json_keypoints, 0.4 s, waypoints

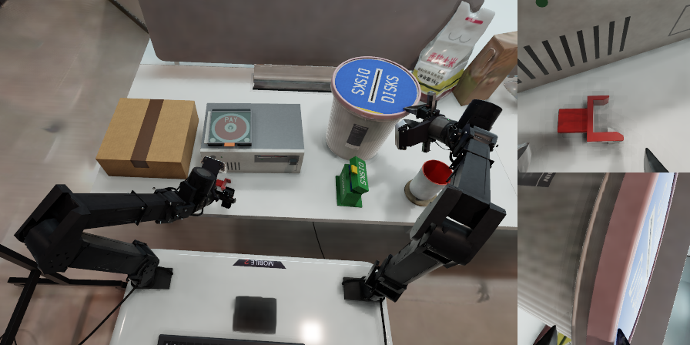R 413 -375 253, 78 47 -42, 34 24 91, 31. L 274 139 50, 68 -23 -70, -32 -95 0, 73. Camera -186 -9 864, 54 3 -84, 6 -100 1
{"right": {"points": [319.3, -431.8, 302.5, 403.9, -381.3, 229.4, 421.3, -369.0, 275.7]}, "left": {"points": [192.5, 166.4, 133.9, 258.9, 94.8, 50.0, 288.3, 183.1, 49.5]}}

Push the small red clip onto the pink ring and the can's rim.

{"right": {"points": [319.1, -430.9, 300.0, 402.7, -379.8, 226.3, 420.6, -368.4, 271.6]}, "left": {"points": [200.5, 163.1, 117.7, 267.7, 91.6, 34.2, 296.8, 180.8, 34.0]}}
